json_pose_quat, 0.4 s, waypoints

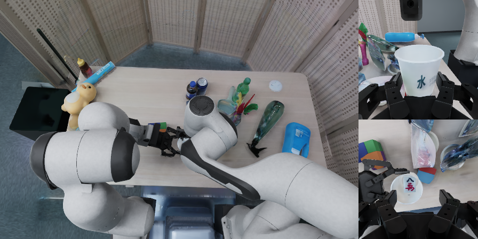R 303 9 231, -1 1 -100, -11 -99 -1, 71. L 300 48 132, -10 -95 -28, -99 10 0, 56. Camera 39 54 1104, 37 2 -93, 8 -100 1
{"right": {"position": [0.303, 0.009, 0.231], "rotation": [0.005, -0.999, 0.054, 0.003], "gripper": 0.071}, "left": {"position": [0.300, 0.048, 0.132], "rotation": [0.446, 0.536, -0.593, 0.401], "gripper": 0.056}}

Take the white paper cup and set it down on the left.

{"right": {"position": [0.311, -0.046, 0.247], "rotation": [0.002, -0.999, 0.052, 0.002]}, "left": {"position": [0.294, 0.081, 0.125], "rotation": [0.466, 0.505, -0.620, 0.380]}}
